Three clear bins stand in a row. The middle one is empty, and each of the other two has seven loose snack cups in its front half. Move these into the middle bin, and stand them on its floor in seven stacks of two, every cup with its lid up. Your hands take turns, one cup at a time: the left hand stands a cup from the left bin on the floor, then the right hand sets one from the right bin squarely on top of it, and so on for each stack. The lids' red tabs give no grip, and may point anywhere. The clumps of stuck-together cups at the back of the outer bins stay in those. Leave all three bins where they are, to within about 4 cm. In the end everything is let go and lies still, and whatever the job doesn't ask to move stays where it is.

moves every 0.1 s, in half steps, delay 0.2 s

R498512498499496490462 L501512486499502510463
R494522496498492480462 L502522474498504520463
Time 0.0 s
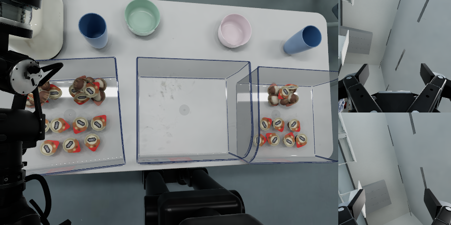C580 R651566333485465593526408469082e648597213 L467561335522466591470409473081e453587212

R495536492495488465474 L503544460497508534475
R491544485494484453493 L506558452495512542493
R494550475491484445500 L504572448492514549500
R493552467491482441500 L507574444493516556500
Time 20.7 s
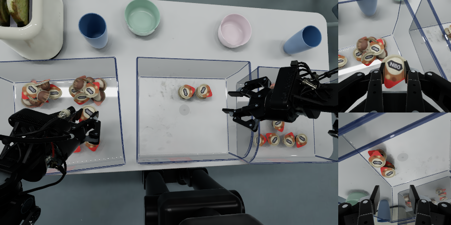C580 R568633267450586510463489408049e647554230 L479636262534580549593481467033e435549187

R604486455491498487500 L639464514504530494490
R606504457491502485500 L644486512504530496490
R604524453489504483500 L644514504502530498490
R602536456490508481500 L640530504504530500490e542560596
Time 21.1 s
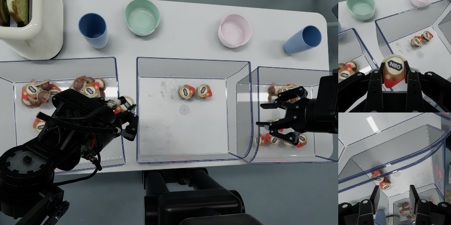C580 R589630258459591502464486408049e657546220 L506628266546577544583479449033e438552196

R596548456490510481500 L632550501504526504490e554570595
R594554456492512481500 L627564499501522506490
R592560456492514481500 L621578494500520506490
R590564457491516483500e512502479 L613586495501518506490
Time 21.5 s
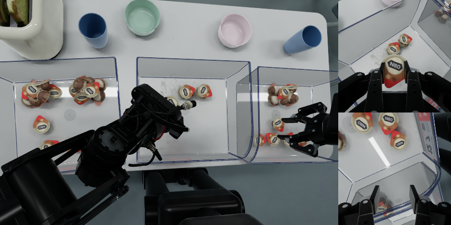C580 R610639249472596499456486411049e663545213 L532637267551578537573484434033e448564215

R588568459493514485500e509504483 L603598493499514508490
R589568465495514486500 L599602490499512508490
R579562470497510490500 L587592491500508506490
R568554476497508494500 L575580490498504504490
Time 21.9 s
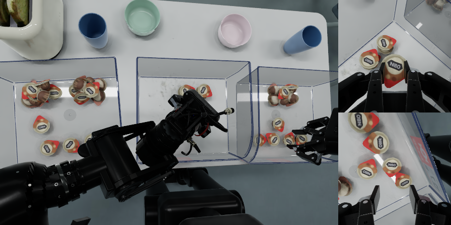C580 R628653242482598497446488416049e665547209 L554656267550580533566489426033e466577227

R549540484498504496500 L553556494
R535528489 L539538495
R517512493 L518518500
R506504497 L504506498
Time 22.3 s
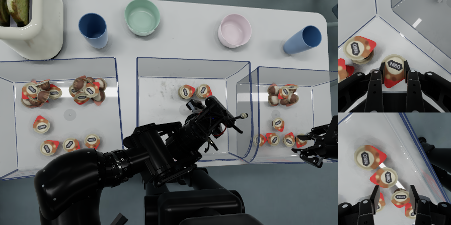C580 R639662238485599497444489418049e667549207 L566668266549581531565489425033e479586230

hold
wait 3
R499524514 L500516500
R498548528 L502530500
R497550518 L502526498
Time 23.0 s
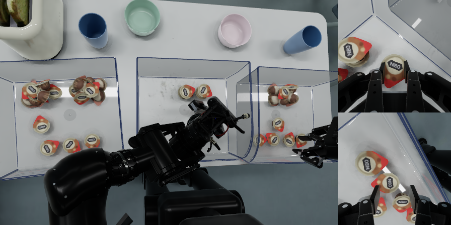C580 R639664239485599497444489418049e666551209 L566669266550581531565489425033e481587230

R496542506 L500514498
R496528500 L500506500500502500518
R496518500 L502502498500502500518
R498508502500502500475 L502498500502500500512
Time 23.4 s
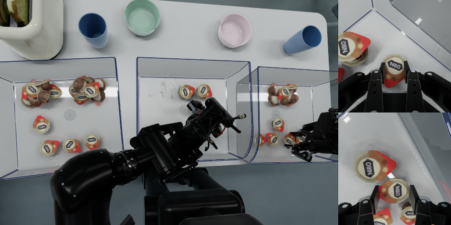C580 R639672241486599496444489418049e664556214 L566673265550581531565489425037e482589229

R498500502500502502475 L502496500
R500496504500500500485 L490476497
R500496502500500500489 L478460500
R491480509502500500489 L461428505500498500500
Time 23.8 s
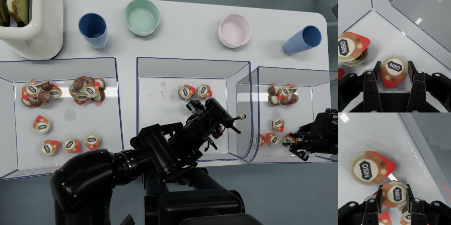C580 R638673241485599496443488418036e663557214 L566672265549581531565489425049e480587229

R483466515502500500489 L450408504
R468442525504500504490 L433392506500494500500
R455426528503498506490 L419386505500490500500
R441414533507496511490 L405392502500488502500
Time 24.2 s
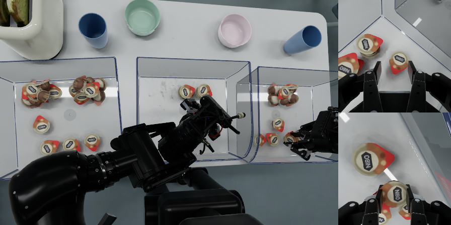C580 R635667243484599496444488418036e663554213 L555656265548582531567488427049e468578228

R429410534509494517490 L396404499500484502500
R423410534510492519490 L382422498500480504500
R421412534512492521490 L372436493500478504500
R417418533512490521490 L366454493500474506500
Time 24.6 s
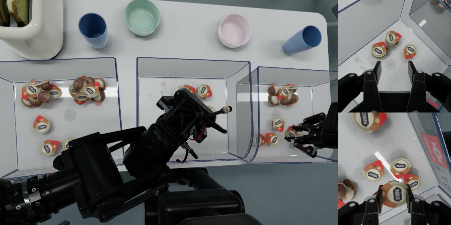C580 R621649249474597500448486415036e664547211 L534637264544583534575487435049e451564218

R415424535512490521490 L364466489498470506500
R409432537513488517490 L361480486500466506500
R402438538511488513490 L359492484500462506500
R398454540507488507490 L359510478497460508500
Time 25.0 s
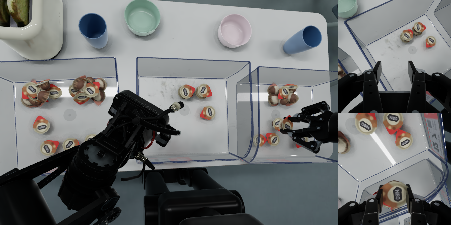C580 R603634256460591505456486411036e662544213 L506629262532585542588490453049e439553201

R396468544506488500490 L359520478497458508500
R396496542503488492490 L366536475498458506500
R398518540499490486490 L368546475500458506500
R413552527494492479490 L372564469497460508500
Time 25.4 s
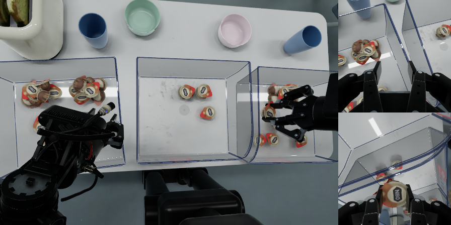C580 R582628264459591505463489408036e650544225 L478633259515586549598494481049e435548185

R428574520492492475490 L378574468497462508500
R453596506488492473490e377532554 L391590461498466506500
R470606499488494473490e378540538 L399598457500470504500
R488598499492496477490 L419594455498480502500
